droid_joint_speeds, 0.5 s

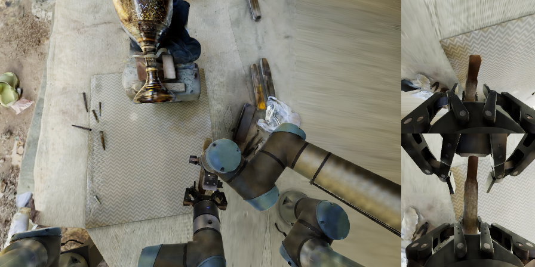R joints 125 -89 120 -122 -90 56, 282 -111 119, 0 0 -100, 34 94 0, 40. L joints -8 -79 116 -137 -57 -75, 204 -83 137, 53 -19 -83, 34 94 0, 69. Camera 267 -7 820, 18 -15 -97, -22 -97 11

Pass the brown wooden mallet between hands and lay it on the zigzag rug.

[0.00, 0.00, 0.00, 0.00, 0.00, 0.00, 1.00, 0.03, 0.06, 0.01, -0.09, -0.01, 0.04, 0.22]
